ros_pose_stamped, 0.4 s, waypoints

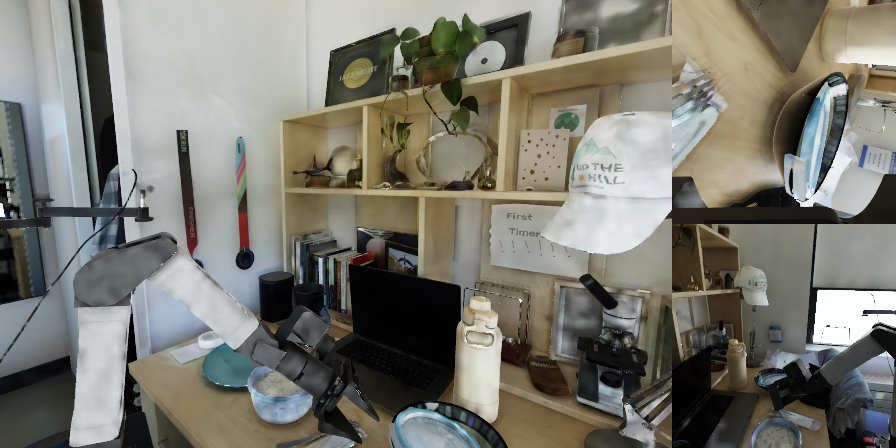R 380 -202 89, 60 -53 -60, 48 -37 80, 48. Camera 9 -559 517, 65 75 -13, 76 -65 -1
pose: {position: {x: 0.3803, y: -0.2020, z: 0.0891}, orientation: {x: 0.808, y: 0.384, z: 0.175, w: 0.412}}
gripper: {position: 0.0483}

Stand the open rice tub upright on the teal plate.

pose: {position: {x: 0.3253, y: -0.1366, z: 0.1544}, orientation: {x: 0.784, y: 0.508, z: 0.180, w: 0.308}}
gripper: {position: 0.0472}
